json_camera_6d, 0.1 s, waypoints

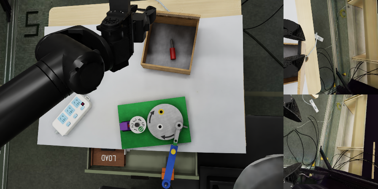R 664 -262 597, -10 -73 68, 96 -26 -13, 92. L 2 -243 647, 24 -60 76, 97 15 -19, 32. Camera 865, -17 -10 -98
{"right": {"position": [0.664, -0.262, 0.597], "rotation": [-0.273, -0.633, -0.725, 0.957, -0.259, -0.134], "gripper": 0.092}, "left": {"position": [0.002, -0.243, 0.647], "rotation": [0.001, -0.783, -0.622, 0.971, 0.149, -0.186], "gripper": 0.032}}

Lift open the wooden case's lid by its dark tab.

{"right": {"position": [0.664, -0.262, 0.597], "rotation": [-0.273, -0.633, -0.725, 0.957, -0.259, -0.134], "gripper": 0.092}, "left": {"position": [0.008, -0.291, 0.639], "rotation": [0.055, -0.884, -0.464, 0.970, 0.158, -0.187], "gripper": 0.018}}
